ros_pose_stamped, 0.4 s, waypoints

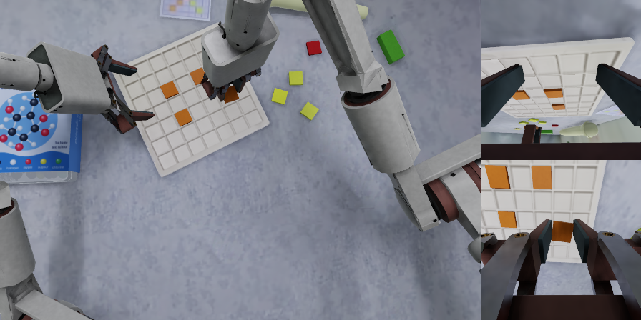R 466 -34 51, 1 4 -100, 44 -90 -4, 26. L 476 121 6, 15 -45 -88, 95 32 0, 78. Camera 286 -12 587, 11 -7 -99, -5 -100 6
right_pose: {position: {x: 0.4656, y: -0.0342, z: 0.0510}, orientation: {x: -0.974, y: -0.227, z: -0.010, w: 0.020}}
right_gripper: {position: 0.0262}
left_pose: {position: {x: 0.4755, y: 0.1214, z: 0.0065}, orientation: {x: 0.563, y: 0.789, z: -0.143, w: 0.199}}
left_gripper: {position: 0.0782}

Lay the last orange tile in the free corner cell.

right_pose: {position: {x: 0.4591, y: 0.0006, z: 0.0426}, orientation: {x: -0.979, y: -0.202, z: 0.002, w: 0.005}}
right_gripper: {position: 0.0156}
left_pose: {position: {x: 0.4743, y: 0.1222, z: 0.0044}, orientation: {x: 0.567, y: 0.788, z: -0.137, w: 0.199}}
